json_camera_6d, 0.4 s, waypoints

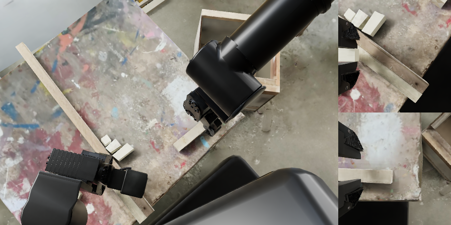R 84 21 847, 1 25 97, 66 73 -19, 37. L -167 159 795, 0 25 97, -24 94 -24, 23. Camera 877, 0 -25 -97
{"right": {"position": [0.084, 0.021, 0.847], "rotation": [0.751, -0.641, 0.160, 0.661, 0.726, -0.191], "gripper": 0.037}, "left": {"position": [-0.167, 0.159, 0.795], "rotation": [0.972, 0.229, -0.058, -0.236, 0.942, -0.239], "gripper": 0.023}}

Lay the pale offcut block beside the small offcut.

{"right": {"position": [0.135, 0.007, 0.852], "rotation": [0.777, -0.609, 0.158, 0.629, 0.752, -0.197], "gripper": 0.038}, "left": {"position": [-0.132, 0.133, 0.798], "rotation": [0.998, -0.060, 0.020, 0.063, 0.969, -0.237], "gripper": 0.013}}
